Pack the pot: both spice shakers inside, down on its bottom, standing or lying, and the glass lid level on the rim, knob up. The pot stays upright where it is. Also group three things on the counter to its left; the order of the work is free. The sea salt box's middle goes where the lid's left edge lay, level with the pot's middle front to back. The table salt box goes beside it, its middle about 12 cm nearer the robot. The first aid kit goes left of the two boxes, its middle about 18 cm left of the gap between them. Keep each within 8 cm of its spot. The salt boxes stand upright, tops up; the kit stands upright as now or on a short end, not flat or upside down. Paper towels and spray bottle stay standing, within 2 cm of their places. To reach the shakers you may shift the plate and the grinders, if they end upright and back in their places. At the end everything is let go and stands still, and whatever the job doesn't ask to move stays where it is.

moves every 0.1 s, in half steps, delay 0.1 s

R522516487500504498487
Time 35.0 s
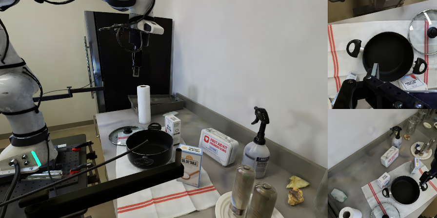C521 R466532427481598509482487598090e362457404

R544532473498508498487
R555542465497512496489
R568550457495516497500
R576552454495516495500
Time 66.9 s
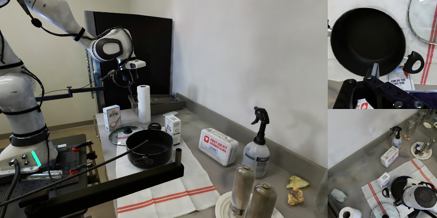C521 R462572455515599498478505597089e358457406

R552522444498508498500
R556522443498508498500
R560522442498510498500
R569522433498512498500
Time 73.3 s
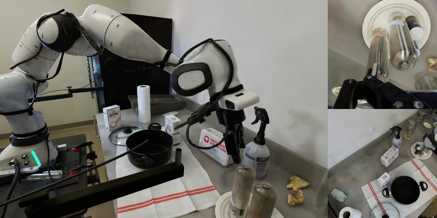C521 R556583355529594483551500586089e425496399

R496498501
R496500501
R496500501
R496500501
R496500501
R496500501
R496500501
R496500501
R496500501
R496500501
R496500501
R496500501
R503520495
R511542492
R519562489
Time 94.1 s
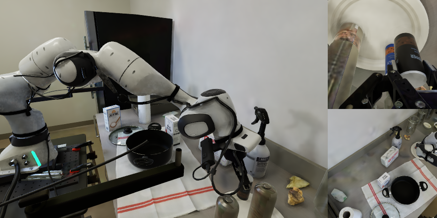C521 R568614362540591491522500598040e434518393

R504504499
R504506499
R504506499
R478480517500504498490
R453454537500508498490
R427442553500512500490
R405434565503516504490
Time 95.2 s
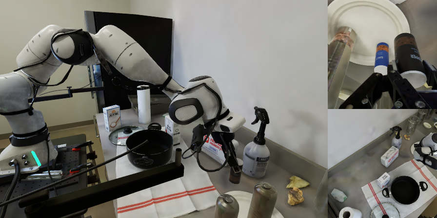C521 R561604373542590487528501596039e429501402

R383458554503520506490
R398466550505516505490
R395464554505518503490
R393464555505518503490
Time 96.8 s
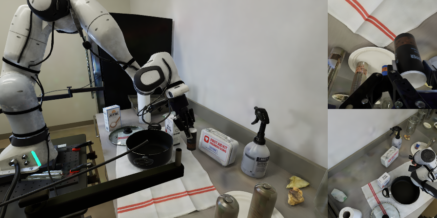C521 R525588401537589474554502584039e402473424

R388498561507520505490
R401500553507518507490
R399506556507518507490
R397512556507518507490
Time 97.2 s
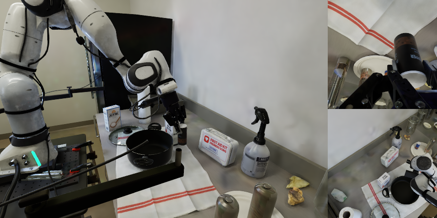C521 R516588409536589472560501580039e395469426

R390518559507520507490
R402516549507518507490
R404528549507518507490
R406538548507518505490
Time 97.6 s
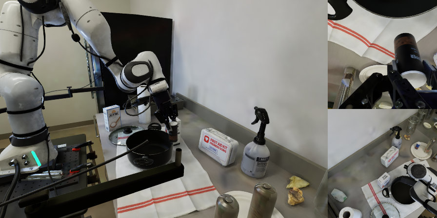C521 R506590417534589470566501575039e390467428

R402548551507520505490
R415542541505516505490
R426556533505516505490
R437570524505516505490
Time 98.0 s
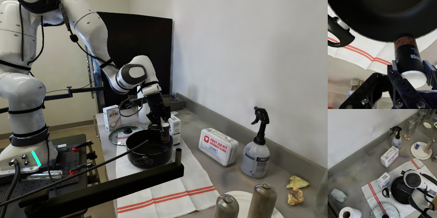C521 R498596425532590469570500571039e388467430

R442586519503518506490
R454578517503514504490
R464588516503514504490
R472592512505514503490
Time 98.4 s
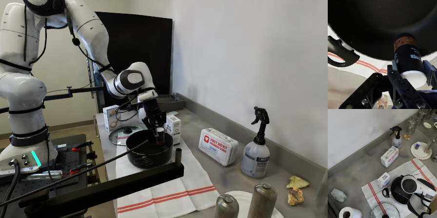C521 R493606427529590467574501567039e391470436

R475592508505514503490
R478586503505512503490
R484574500504510501490
R488560502504508501490
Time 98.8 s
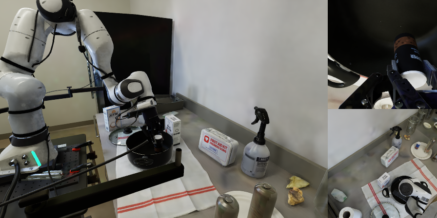C521 R491616428528590466576501565039e394475442

R492550503504508501490
R493542505504508501490
R491536505504508501490
R491534505504506501490
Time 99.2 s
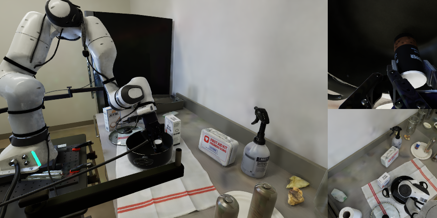C521 R491621428528590466576501565039e397479445

R488534504504506501490
R488534504505506503490
R488530502505506503490
R488524504505506503490
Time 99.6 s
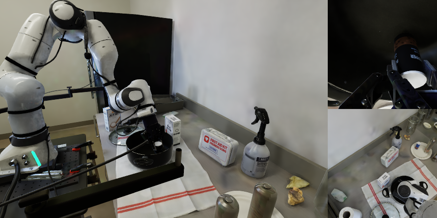C521 R491624428528590465576501565039e399481447

R488518504506506501490
R488514504506508501490
R486514504506508501490
R486512504505508503490
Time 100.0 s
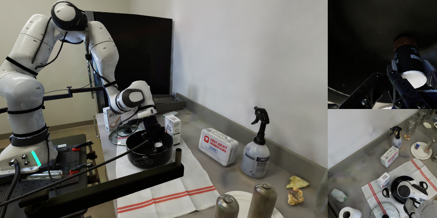C521 R491625428528590466577501564039e399482447

R486512502505506503490
R490508501
R492502499
R494500499
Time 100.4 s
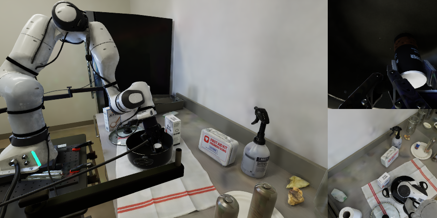C521 R490626428526591467578500562039e400482447

R496498501
R496498501
R496498501
R496498501
R496498501
R496498501
R496498501
R496498501
R496498501
R496498501
R496498499
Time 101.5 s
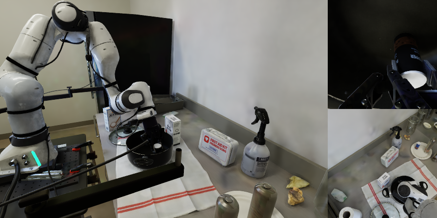C521 R490626428526591467578501562039e400482447

hold
hold
hold
hold
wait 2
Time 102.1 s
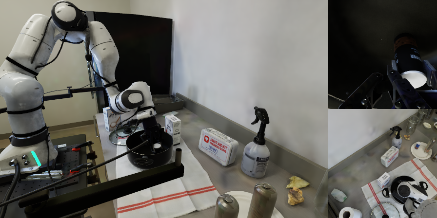C521 R489626428525591467579501562039e400481446

hold
hold
R502498500500498498523
R502498500500498498523
R502498500500498498523
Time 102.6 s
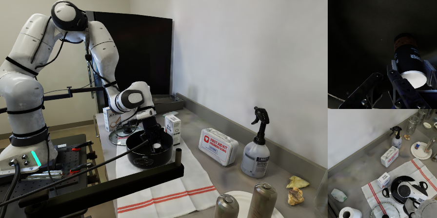C521 R489626428525591467579501562046e400481446

R502496500500498498516
R502462500500498498507
R502428500
R521400479498496498500
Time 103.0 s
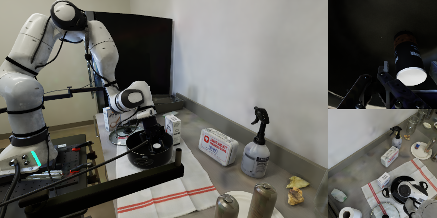C521 R491623428527591467578500562062e398479444

R536388456495492497500
R548404440495490497500
R555424433493488495500
R557446435493488495500
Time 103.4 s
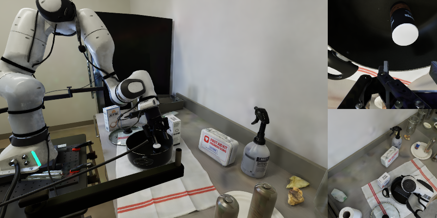C521 R497608421530590467576498565062e395473438

R565464438491486495500
R580474437491486493500
R590478438490484489500
R596486439490484489500
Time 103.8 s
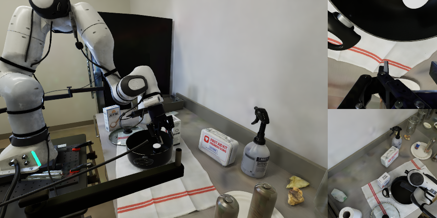C521 R504603410533588467572499569062e396472433

R598496441490482487500
R601504442488482490500
R603512442488482490500
R605514444486482490500
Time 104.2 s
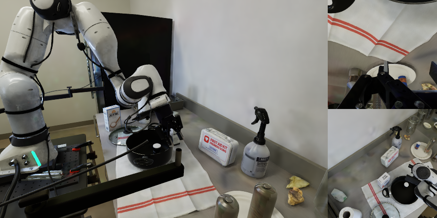C521 R514600400539586467567497574062e402475430

R607516444488482488500
R607520444488480488500
R605524444488480490500
R605526444488480490500
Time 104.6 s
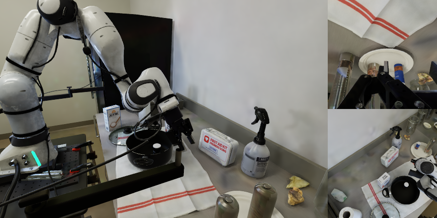C521 R526599390546582467561497579062e409479427

R605528446488482490500
R605530448490482489500
R606534450491482491500
R606538450491482491500
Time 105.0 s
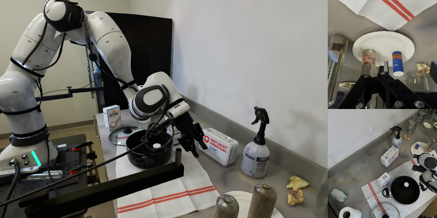C521 R538599380552579467556498583062e417486422

R606540450493482491500
R606544450493480491500
R606550452493482491500
R606552452493482491500
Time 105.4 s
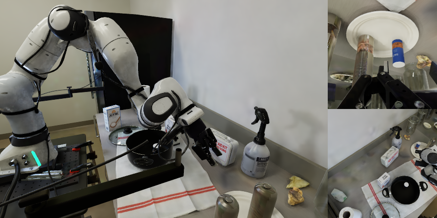C521 R549600371557576468550499587062e424493414

R601554459495484491500
R583552475497486492500
R574554483497488494500
R565554490497490494500
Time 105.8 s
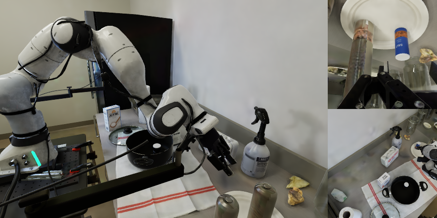C521 R559603363561573469546501589062e429501406

R560552493499490496500
R552552494499492496500
R546550495500492498500
R540546494
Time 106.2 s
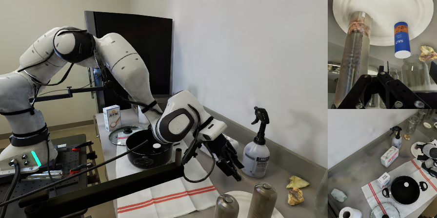C521 R565605361563572470543501590062e432507402

R536546499
R532546499
R528546500500496500500
R526546500
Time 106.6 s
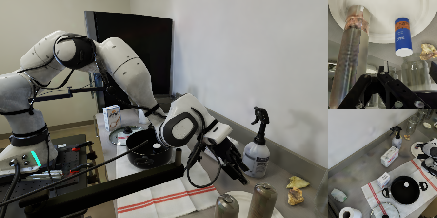C521 R568606359564571471541500591062e433510399

R520544501
R517542504
R513540506
R511540508
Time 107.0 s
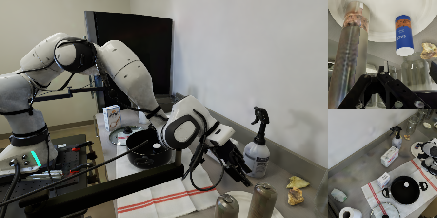C521 R570607358565570471541500591062e433512398

R510540511
R508540511
R507536507
R507524503
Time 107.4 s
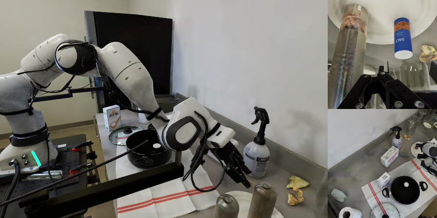C521 R570610360564571471540501592062e434514398

R504512499
hold
R500494500
R498492502
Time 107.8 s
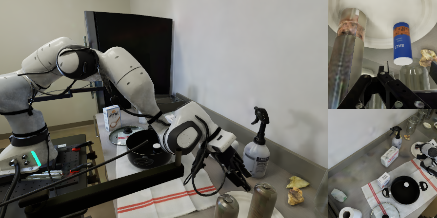C521 R571612359565571472540501592062e435517397

R496496503
R494498503
R494498501
R494498501
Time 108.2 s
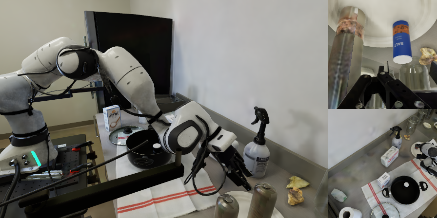C521 R571612359565571472540500592062e435517397

R494498501
R494498503
R494498503
R494498503
R494498503
R494498501
R494498501
R494500501
R496500501
hold
